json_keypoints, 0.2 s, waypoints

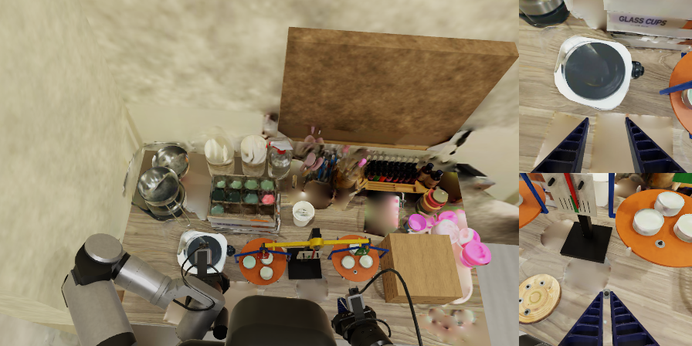R 265 -241 116, 71 27 -65, 35 -94 -1, 11. L 311 154 132, 57 8 -82, 14 -99 0, 46. Camera 31 14 1301, 48 1 -88, 7 -100 2
{"right": {"points": [179.4, -273.5, 194.0, 259.8, -226.9, 116.5, 270.4, -255.5, 116.4]}, "left": {"points": [242.1, 144.6, 229.5, 315.4, 121.8, 131.5, 306.2, 187.0, 131.6]}}

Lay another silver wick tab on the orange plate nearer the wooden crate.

{"right": {"points": [190.1, -292.0, 211.8, 275.4, -255.0, 135.0, 282.2, -279.5, 135.0]}, "left": {"points": [242.0, 144.7, 229.3, 315.2, 121.8, 131.3, 306.0, 187.1, 131.3]}}
